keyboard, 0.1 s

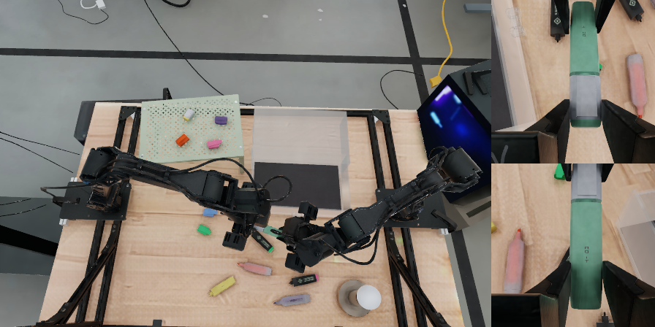R 95 905 180, -66 72 21, 30 0 95, 23. L 17 884 204, 42 90 -14, -29 -1 -96, 22. Camera 1032, -1 91 40, 100 1 0

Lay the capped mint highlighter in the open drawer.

R> x23 L> d4 f2 s2 x22
